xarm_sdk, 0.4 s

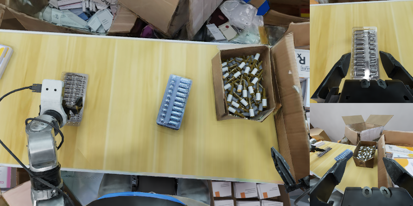R 159 -282 212, 89 37 -27, 36 -93 -11, 82. L 276 244 40, 66 -4 -75, -5 -100 0, 65. Camera 113 -3 753, 22 1 -98, 4 -100 0
right.set_servo_cartesian([159.0, -281.7, 212.3, -158.1, -73.1, 0.1])
right.set_gripper_position(850)
left.set_servo_cartesian([276.1, 244.2, 39.8, -179.9, -41.1, -3.1])
left.set_gripper_position(671)

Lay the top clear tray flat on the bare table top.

right.set_servo_cartesian([159.0, -281.6, 212.3, -158.2, -73.1, 0.2])
left.set_servo_cartesian([275.1, 240.9, 41.4, -180.3, -41.3, -3.3])
left.set_gripper_position(593)
